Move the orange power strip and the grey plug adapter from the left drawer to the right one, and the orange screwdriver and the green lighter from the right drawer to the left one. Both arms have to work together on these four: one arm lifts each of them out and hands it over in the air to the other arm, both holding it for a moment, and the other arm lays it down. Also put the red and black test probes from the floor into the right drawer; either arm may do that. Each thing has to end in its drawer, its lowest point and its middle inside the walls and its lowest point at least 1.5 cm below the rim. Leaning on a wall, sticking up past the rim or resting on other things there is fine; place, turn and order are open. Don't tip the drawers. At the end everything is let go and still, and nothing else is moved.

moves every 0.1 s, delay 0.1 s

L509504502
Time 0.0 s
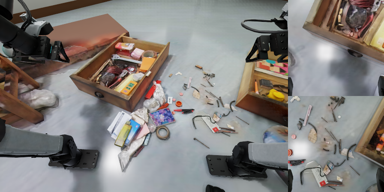C552 R595565334501588547600502494098 L411566346504589546600498495099

L518507504499501500500
L536515509497505501500
L547518513495507502500
L557524518493510503500
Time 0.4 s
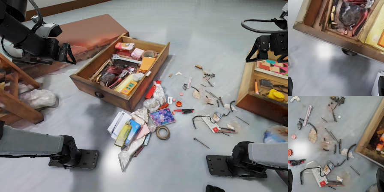C552 R595565334501588547600502494098 L419568347506590543599499488099

L561529521490510504500
L562532522490511505500
L562530522491511505500
L559532521492512505500
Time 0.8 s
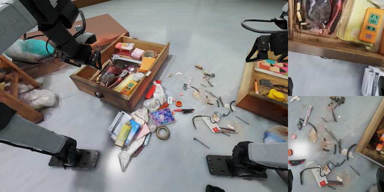C552 R595565334501588547600502494098 L441579352509596528596500471099

L557536520492513504500
L549544517492513504470
L543549514492513504470
L533545511494511502483
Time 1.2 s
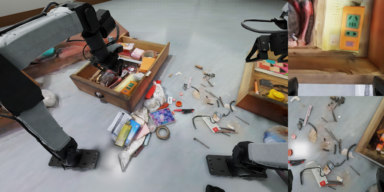C552 R595565334501588547600502494098 L459593357507599515590500456078

L527541509496509501500
L518532506498506500500
L514526504499504500500
L509516502
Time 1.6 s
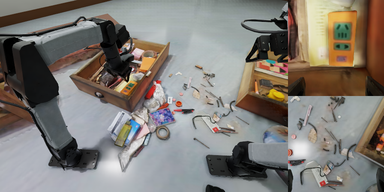C552 R595565334501588547600502494098 L466605360506599511586500450070

L506510501
L503506499
L502506498
L502507496
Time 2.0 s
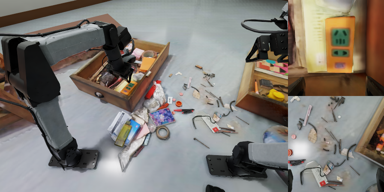C552 R595565334501588547600502494098 L467607361507599512586500449070

L501506496
L501506496
L501504498
L501502498
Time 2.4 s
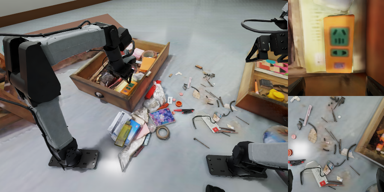C552 R595565334501588547600502494098 L468608360506599511586500448070

hold
hold
hold
hold
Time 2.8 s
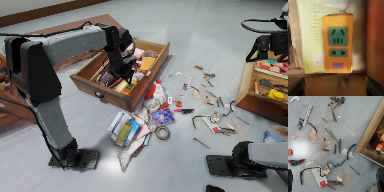C552 R595565334501588547600502494098 L468609360506599510585500448070

hold
L501508500
L502516500
L503530500
L505537503
L506536506
L506530509503500498500
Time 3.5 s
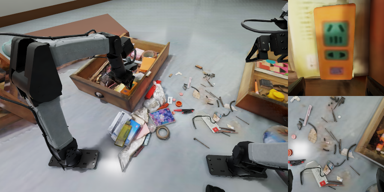C552 R595565334501588547600502494098 L468618358504600507585500447070

L506523510504499497500
L506519509504499497500
L505517508503499498500
L504516507503499499500
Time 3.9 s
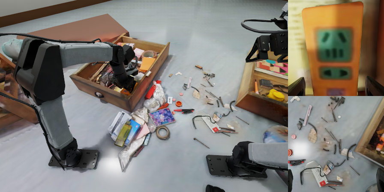C552 R595565334501588547600502494098 L468626359505600508585500447070

L503511506
L502506505
L502501505
L501501504
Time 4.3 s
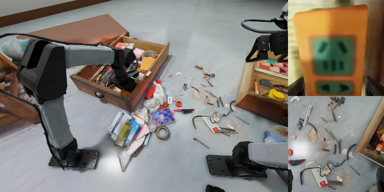C552 R595565334501588547600502494098 L469629359506599509585500447070

L500501503
L500501502
hold
hold
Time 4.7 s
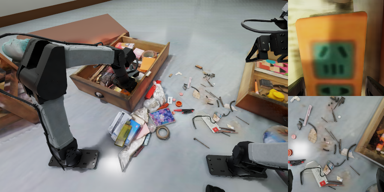C552 R595565334501588547600502494098 L469629360507599510585500447070

hold
hold
L499500500499500500460
L499500500500500500460
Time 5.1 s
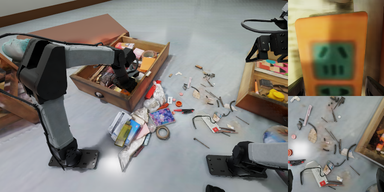C552 R595565334501588547600502494098 L469629360507599510585500447061

L500500500500500500460
L500500500500500500460
L500500500500500500460
L500500500500500500460
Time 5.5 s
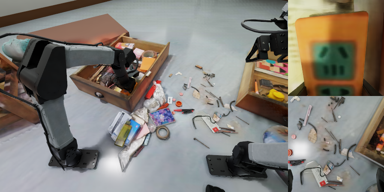C552 R595565334501588547600502494098 L469629360507599510585500447051

R493502505501498501500 L499490500
R486505510502496502500 L499481499
R475508518507498509500 L499461498500499499490
R469509524512502515500 L500441499
R466506527517507523485 L503432501504491489490
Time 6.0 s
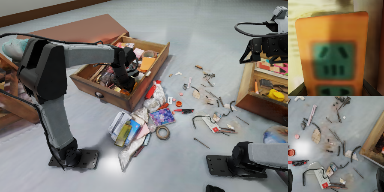C552 R591569337497588547600505497098 L469626359505600508585500447051

R464498529521510528485 L503431498507484481490
R463493531523510532492 L505439495507478474490
R462491533523509535500 L508446497506476470490
R460491535521507537500 L516455502506476467490
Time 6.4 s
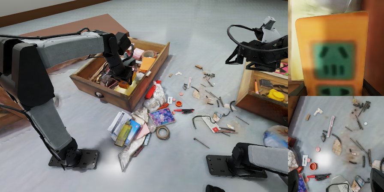C552 R582575343482579559595530489084 L470610359518597515591490459051

R459489536520505539500 L523458507506477464490
R458486536518502540500 L530457510506479461490
R458484535517499541500 L534453513507481458490
R457482534515496541500 L540452516506484456490
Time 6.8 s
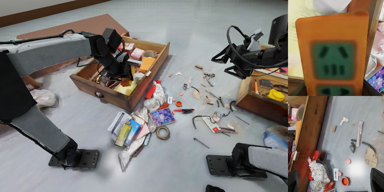C552 R571581351462562569577562487084 L474604358539589522592464481051

R456483534513493541500 L543452517506487455490
R456485534510489540500 L547453519505491454490
R456486533508486539500 L548453519504494453490
R456484531506482537500 L551451518503498452490
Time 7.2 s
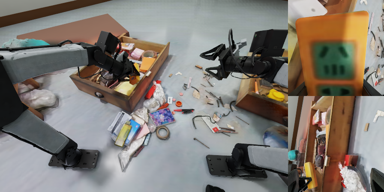C552 R560584361441540570548587491084 L485602360563572529576435497051

R455483528505480536500 L553449518503502451490
R456482524503478532500 L555452517501508452490
R457483520502477528500 L555456515499512454490
R460482517502477522500 L554455511499517458490
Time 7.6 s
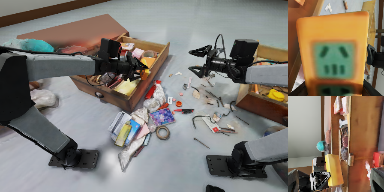C552 R547589371421519559517598491084 L498599365585544528544411506051

R463478518504478517500 L551451506500520460490
R471476514506483511500 L547447504503522467490
R477480509507488506500 L544442504506522471490
R486484503506493503500 L536443501509518478490
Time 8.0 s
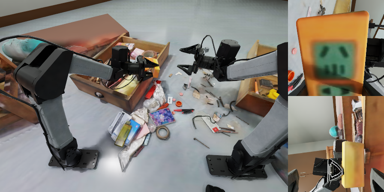C552 R537589377410506544502599489084 L513599370597519513517403515051

R491487501505495502500 L527451497510513484490
R495490501504497501500 L515462495509508490490
R496492501504497501500 L508469496509505492490
R496493502504498501500 L503474498508504494490
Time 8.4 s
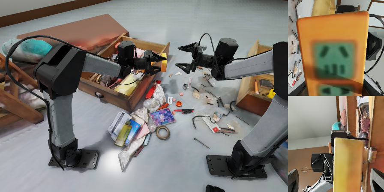C552 R536587377409504541500600491084 L521592370600507503507401513051

R496493502504498501500 L502476499509503494490
R497494501503498500500 L502477500509503494490
R497495500 L502477500509502495490
R499498500 L501480500508502495490
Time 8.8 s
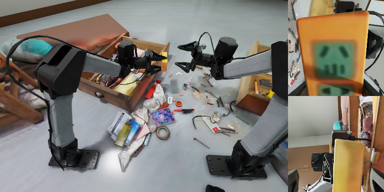C552 R535585378408502540500600494084 L521590370600505502505401512051

L500486499506501497490
L500491499504501498490
L500495500
L500496500
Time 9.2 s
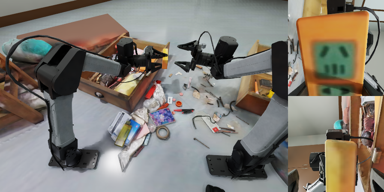C552 R535585378408502539500600494084 L521587370600502500502400507051

L499497500
L499499500
hold
R492502501
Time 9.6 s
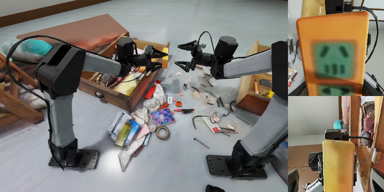C552 R535585378408502539500600495084 L522586370600502500502400506051

R484503502
R473504504
R467504507500502500500
R472503509501503500500
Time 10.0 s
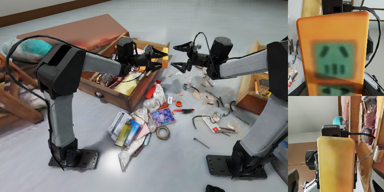C552 R528586376407502536500600494084 L522586370600502500502400506051

R478501510501505500500
R486499511501505500500
R489497511501505501500
R494497509501504501500
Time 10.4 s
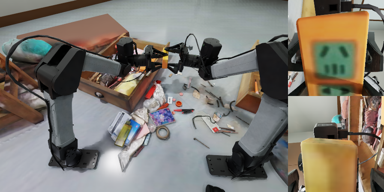C552 R519587377407503535501600494084 L522586370600502500502400506051

R498499507501504500500
R501498506501504500500
R502497505501504501500
R502498505501503501500
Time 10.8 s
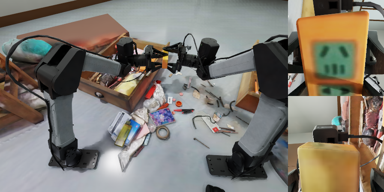C552 R518587378407503537501600495084 L522586370600502500502400506051

R501498504
R501498503
R501498502
hold
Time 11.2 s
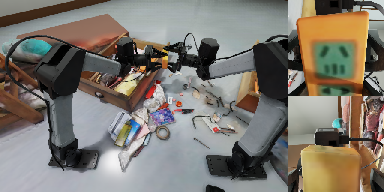C552 R518587379408502538500600496084 L522586370600502500502400506051

hold
hold
hold
R500501500499500500460
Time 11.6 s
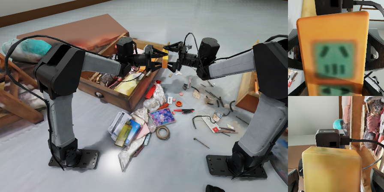C552 R518586379408501539500600496084 L521586370600502500502400506051

R500501500499500499460
R500502500499500499460
R500501500499500499460
R500501500499500499460
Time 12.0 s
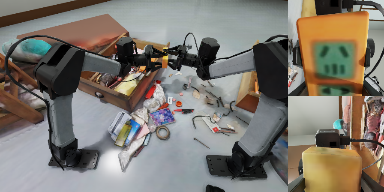C552 R518586379408501539500600496051 L521586370600502500502400506051

R500501500499500499460
hold
hold
hold
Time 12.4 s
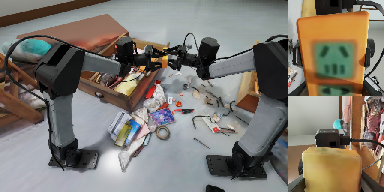C552 R518586379408502539500600495051 L521585370600502500502400506051

hold
hold
hold
hold
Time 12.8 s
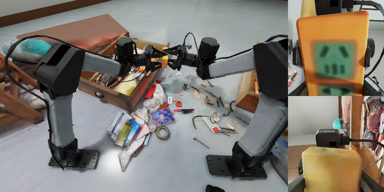C552 R518586379408502539500600495051 L521585370600502500502400506051

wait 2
L500501501500500500520
L501501501500500500520
L501501501500500500518
R500493499503500502490 L501500501
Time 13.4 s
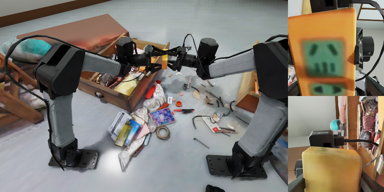C552 R518589380408505539502600492051 L521586370600502500502400505069

R500491498504499503490
R500491498504499503490
R509492497504499502490 L494500502
R519494496503499502490 L487500503
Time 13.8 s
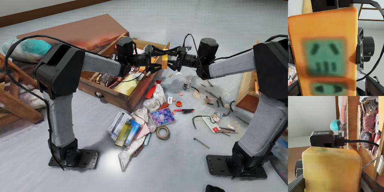C552 R518588380408504539502600493051 L521586370600502500502400505069

R537496493502505500490 L477500503
R553494490502510499490 L467499503500499500500
R565490485505516496490 L464496503
R570487484508520492490 L466492502502499499500
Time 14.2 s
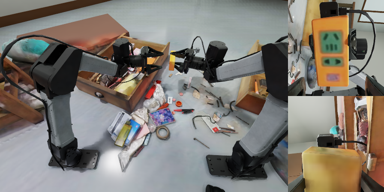C552 R531590378412505547502600492051 L515588371600503502503400508069

R573492483508523486490 L475492499503500498487
R574499484506525482490 L482495497502501499487
R574505484502526478490 L490496496502502499492
R575511483499527476490 L494496496
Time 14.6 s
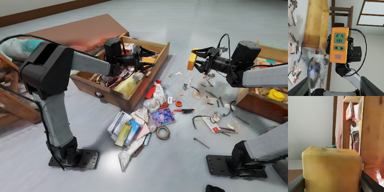C552 R554584372427509568512599500051 L507586373600503505502400508057

R575516482495526475490 L496497495
R576520480492525474490 L497497496
R576522479488523474490 L497496496
R576521478486522474490 L497496498
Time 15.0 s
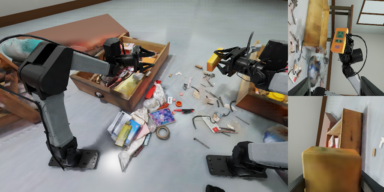C552 R579584367455523586535593493051 L507586372600503504502400508057

R575515478484519474490 L498497499
R575508478484517473490
R574506476482514474490
R574507475480512475490
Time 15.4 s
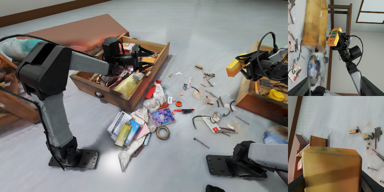C552 R605587361484543589553580471051 L506585372600502503501400506057

R573511475476509478490
R573516475473507480490
R572518473471504483490
R570517472470502485490
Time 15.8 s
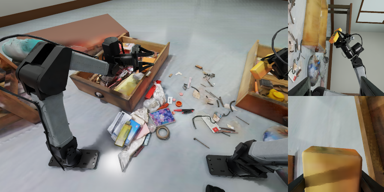C552 R630587355509560580564558450051 L506585372600502503501400506057

R570515471469499487490
R568514471469496489490
R567516470468493492490
R565518469467491494490
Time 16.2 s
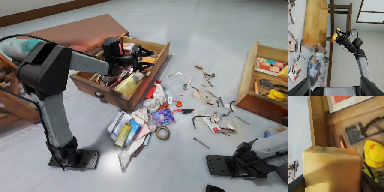C552 R656587350522576561570531436051 L506585372600502503501400506057

R561528471468488498490
R557538473468487501490
R542558481472486504490
R528572489476486506490
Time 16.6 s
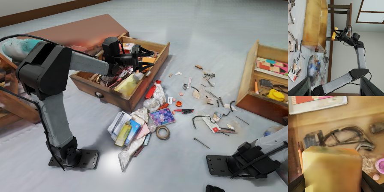C552 R681592345526587541577507436051 L506585372600502503501400506057

R510577496483489507490
R506571503489492505490
R504557507495496503490
R505549510498497501490
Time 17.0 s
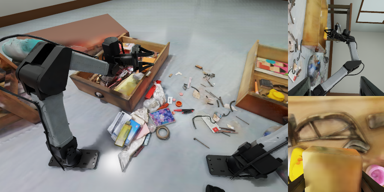C552 R687613343519594528582500443051 L506585372600502503501400506057

R503543510
R502540508
R500536505499499503490
R499534504499500503490
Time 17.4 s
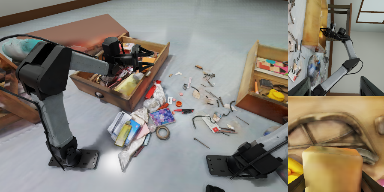C552 R689622346520594528583499444051 L506585372600502503501400506057

R497528502499500504490
R496522501498499504490
R495518501498499504490
R494516500498500505490
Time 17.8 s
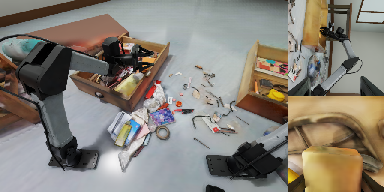C552 R690626346521594528583498444051 L506585372600502503501400506057

R494516500498500505490
R493516500498500505490
R494514500498500504490
R494508500499500503490
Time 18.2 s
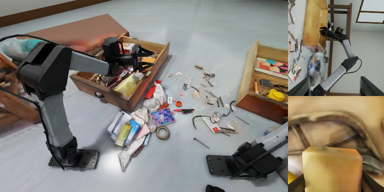C552 R689629346520594527583499445051 L506585372600502503501400506057

R496502500
R497500499
R497500499
hold
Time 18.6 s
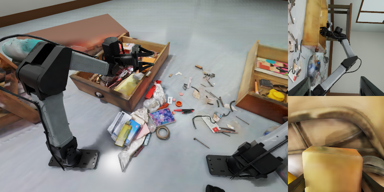C552 R689630346518595527583499445051 L506585372600502503501400506057

hold
hold
R499499500501500501514
R499499500501500501513
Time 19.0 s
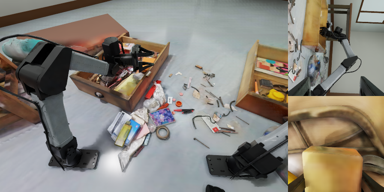C552 R688630346518595526583500445051 L506585372600502503501400506057

R500499500501500501512
hold
hold
hold
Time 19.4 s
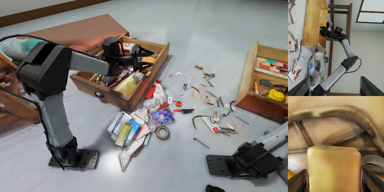C552 R688630347517595527583501445062 L506585372600502503501400506057

R501489498
R500480498
R499459496
R498440495500499498500
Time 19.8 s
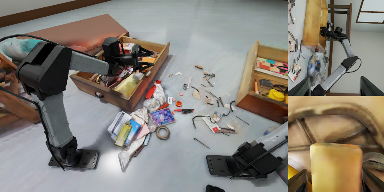C552 R687629346516595526583502445062 L506585372600502503501400506057

R482432496499498499500
R465431495497496500500
R441451498495495502500
R425466505495495502500
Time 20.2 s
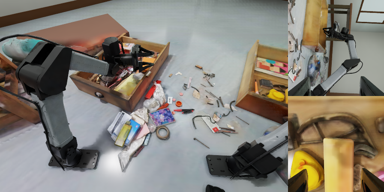C552 R684613346516595527584501446063 L506585372600502503502400506057

R421482509495495501500
R428491510496497500500
R446495508497499498474
R460495506498501496474
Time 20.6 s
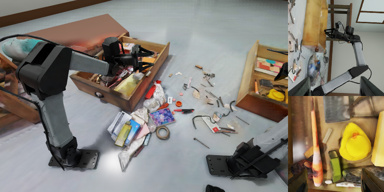C552 R656608350507597522588505454057 L506585372600502503502400506057

R475493505500502495485
R484491503501503494500
R494490501501503494500
R501490500501502494500
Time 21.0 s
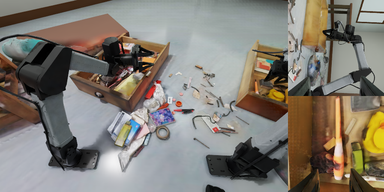C552 R645609351506598520589504454037 L506585372600502503502400506057

R504490499501502494500
R505490499501501495500
R504490499501501495500
R504490499501501495500
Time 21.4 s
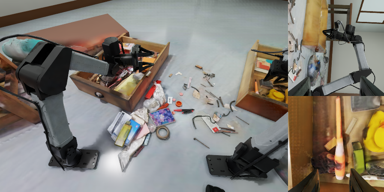C552 R645609352507598520588503453037 L506585372600502503502400506057

R503491499501500496500
R502493499501500497500
R500498500
R500501500
